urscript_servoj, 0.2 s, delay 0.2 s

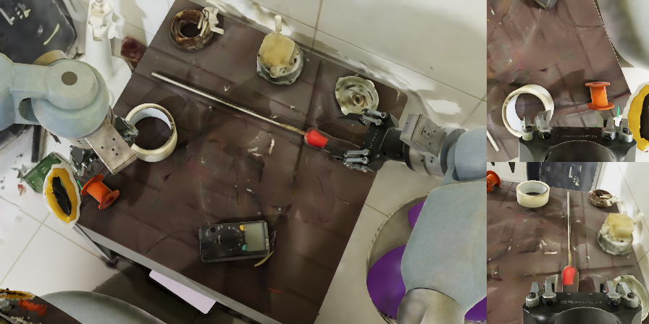R joints -13 69 -10 34 -4 22 -73, 578 -106 65, 2 73 -69, 98 11 14, 54. L joints 13 -39 48 -108 28 39 73, 352 187 77, 5 4 -100, -93 36 -3, 68. Camera 139 -188 1203, 27 16 -95, 50 -86 0
servoj([-0.2214, 1.2116, -0.1713, 0.5935, -0.0684, 0.3770, -1.2666]) # right
rq_move(122) # right
servoj([0.2307, -0.6834, 0.8411, -1.8919, 0.4808, 0.6739, 1.2786]) # left
rq_move(87) # left

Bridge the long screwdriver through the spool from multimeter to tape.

rq_move(123) # right
servoj([0.3416, -0.5768, 0.7377, -1.9387, 0.3141, 0.6423, 1.1676]) # left
rq_move(112) # left
